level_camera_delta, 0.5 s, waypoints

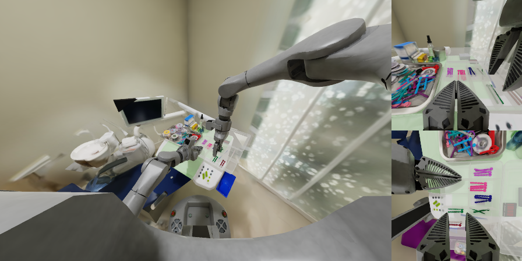R 134 524 481, -4 100 -6, 57 8 82, 52. L 37 552 545, 52 47 71, 81 -1 -59, 2. Base. Camera 586, 0 59 81, 100 0 0

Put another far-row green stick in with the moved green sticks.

R508495515493501504487 L500500500500500500498 B500500500
